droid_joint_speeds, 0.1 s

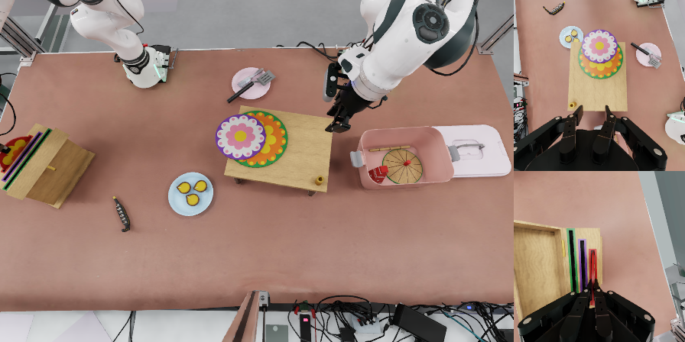R joints 29 23 -68 -110 21 116 -25, 495 -850 259, -3 -3 -100, -39 -92 3, 6. L joints -18 -4 -8 -112 -14 110 79, 475 236 382, -5 -24 -97, -98 18 0, 51. Camera 869 35 1046, -34 -2 -94, 0 100 -2

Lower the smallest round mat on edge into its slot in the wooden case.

[0.01, 0.00, -0.01, 0.01, 0.00, -0.01, 0.00, 1.00, 0.00, 0.00, 0.00, 0.00, 0.00, 0.00, 0.00, 0.44]
